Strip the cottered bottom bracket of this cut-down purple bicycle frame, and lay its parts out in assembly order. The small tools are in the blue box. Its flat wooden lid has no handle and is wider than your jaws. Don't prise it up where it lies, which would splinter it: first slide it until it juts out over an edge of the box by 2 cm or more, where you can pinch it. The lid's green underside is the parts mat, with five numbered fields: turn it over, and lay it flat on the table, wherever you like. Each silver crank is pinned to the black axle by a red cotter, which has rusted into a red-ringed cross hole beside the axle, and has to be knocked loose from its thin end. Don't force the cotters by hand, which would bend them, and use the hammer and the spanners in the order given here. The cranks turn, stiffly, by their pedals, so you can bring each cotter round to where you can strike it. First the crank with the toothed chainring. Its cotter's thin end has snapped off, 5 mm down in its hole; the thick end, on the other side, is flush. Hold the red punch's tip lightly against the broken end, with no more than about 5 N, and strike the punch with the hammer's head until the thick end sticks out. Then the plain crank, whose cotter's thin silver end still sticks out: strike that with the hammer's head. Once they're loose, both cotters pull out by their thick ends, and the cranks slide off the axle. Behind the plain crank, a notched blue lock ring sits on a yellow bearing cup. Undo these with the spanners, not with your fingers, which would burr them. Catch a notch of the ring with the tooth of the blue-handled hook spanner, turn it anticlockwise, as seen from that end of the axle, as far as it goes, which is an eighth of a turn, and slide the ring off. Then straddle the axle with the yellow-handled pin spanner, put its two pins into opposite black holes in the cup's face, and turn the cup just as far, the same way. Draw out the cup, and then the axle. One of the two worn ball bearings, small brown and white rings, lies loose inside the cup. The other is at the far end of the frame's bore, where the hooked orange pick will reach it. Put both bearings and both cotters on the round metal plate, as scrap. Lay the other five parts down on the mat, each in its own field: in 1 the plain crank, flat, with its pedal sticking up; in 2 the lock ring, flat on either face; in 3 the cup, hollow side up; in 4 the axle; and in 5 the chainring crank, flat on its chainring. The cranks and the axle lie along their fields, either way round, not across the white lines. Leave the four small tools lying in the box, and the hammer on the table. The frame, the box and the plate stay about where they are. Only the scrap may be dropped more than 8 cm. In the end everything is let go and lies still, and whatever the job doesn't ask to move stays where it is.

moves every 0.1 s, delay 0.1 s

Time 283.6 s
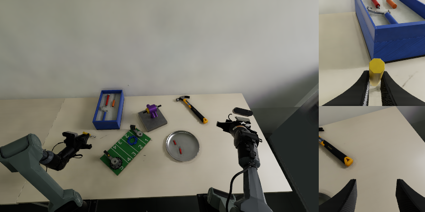C550 R587659358525565572594502466047 L392706371523541589597499476012

L492503492499499502500
L492504488497499503500
L493506487496500503500
L494508485495500503500
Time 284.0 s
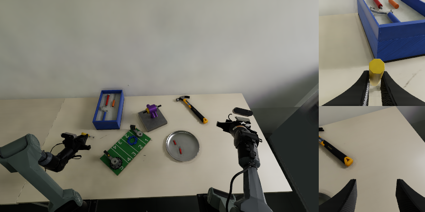C550 R587659358525565572594502466047 L390707370521540589597500477013

L494511483493500504500
L493513481491499504500
L493516480488499505500
L493519481486500506500
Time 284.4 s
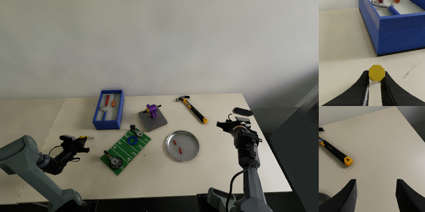C550 R587659358525565572594502466047 L389708366520544587597500477013

L494522482484500506500
L495524484483500506500
L496523486483499506500
L497517490486500506500
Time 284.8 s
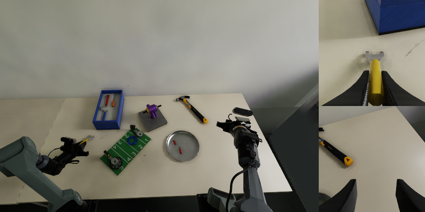C550 R587659358525565572594502466047 L387715361518557580597501477013

L498512494489500505500
L498507496493500504500
L497505499494499504500
L496505500493499504500
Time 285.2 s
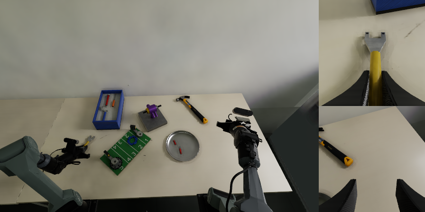C550 R587659358525565572594502466047 L388720358517567572597501476013

L495506501492499504500
L495506502492499505500
L495503502495500504500
L495499503497500504500
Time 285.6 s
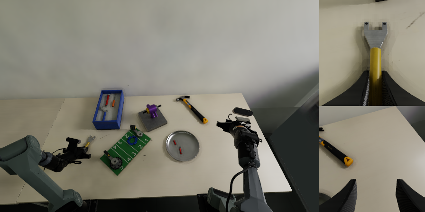C550 R587659358525565572594502466047 L388723357515574566597501477013

L495497503499500503500
L495497503
L495497503
L495497503
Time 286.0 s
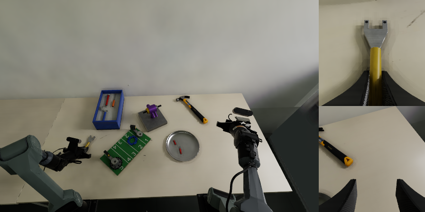C550 R587659358525565572594502466047 L388723357515574565597501476012

L495497503
L496498502
L498498501
L499498501
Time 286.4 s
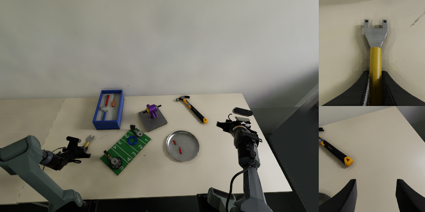C550 R587659358525565572594502466047 L387723357514575565597503476012

L499498501
L499498501
L500498501
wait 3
L501490501
L501482501
L502477500
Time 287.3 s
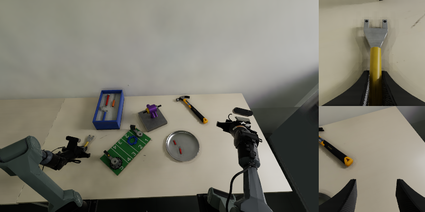C550 R587659358525565572594502466047 L387720357513575565597504477012

L502476500
L514472495499497492500
L527468490499494485500
L537467486498492480500
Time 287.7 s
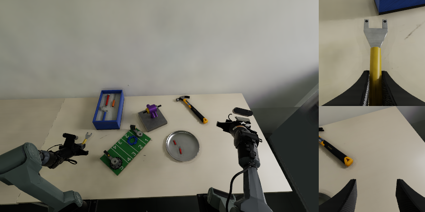C550 R587659358525565572594502466047 L389710357514574566598499480012

L542471483497491477500
L543473485497491476500
L544474487497491476500
L546475490498491476500
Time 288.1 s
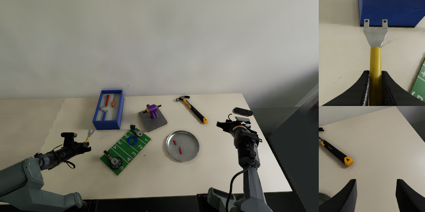C550 R587659358525565572594502466047 L401700353522570568597477492012

L546476491498490476500
L546478493498490476500
L544480494497490476500
L528488496497492483500
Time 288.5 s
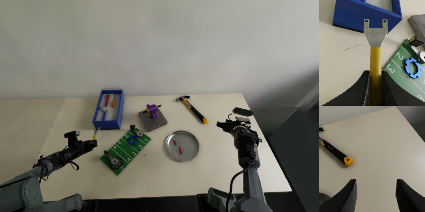C550 R587659358525565572594502466047 L414692352531564570590456500012

L527490498497492483500
L532489499497491482500
L525492499498493486500
L527491501498492485500
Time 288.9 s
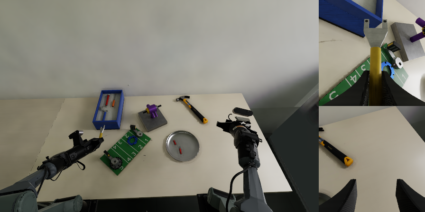C550 R587659358525565572594502466047 L424687352536559572580440509012

L532490502498491483500
L525493501498493487500
L526494503498492485500
L531494505497491483500
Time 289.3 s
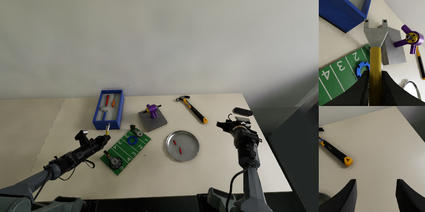C550 R587659358525565572594502466047 L433684354539554575568428516012

L525497503498493487500
L526498506497492487500
L532496510498492485500
L527497509499494488500
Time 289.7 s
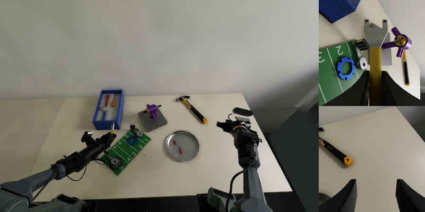C550 R587659358525565572594502466047 L442682355541549577554419523012

L528495512500493486500
L534494514500492484500
L529494513501493487500
L529494515501492486500
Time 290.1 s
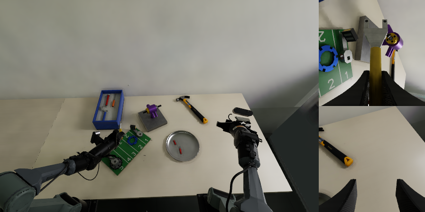C550 R587659358525565572594502466047 L454681358542544580536412530012

L533496516501492485500
L528496514501493487500
L529497516501492486500
L533499518501491484500
